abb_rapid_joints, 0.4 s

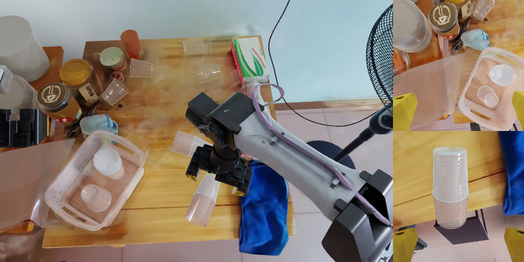R joints 44 116 101 -82 -15 60, 229 -28 126, -26 11 -96, -30 -95 -3, 83. L joints 13 78 98 -82 5 12, 281 358 307, 47 1 -89, -1 -100 -1, 94. Camera 45 10 795, 43 1 -90, 3 -100 0
T_ROB_R: MoveAbsJ [43.8,115.8,101.2,-81.9,-15.1,60.2], vmax, fine, tool0;
T_ROB_R: g_MoveTo 82.7;
T_ROB_L: MoveAbsJ [12.7,77.9,97.5,-82.4,5.3,12.1], vmax, fine, tool0;
T_ROB_L: g_MoveTo 94.4;

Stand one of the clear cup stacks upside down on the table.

T_ROB_R: MoveAbsJ [45.2,119.6,103.5,-82.4,-17.0,64.3], vmax, fine, tool0;
T_ROB_R: g_MoveTo 82.0;
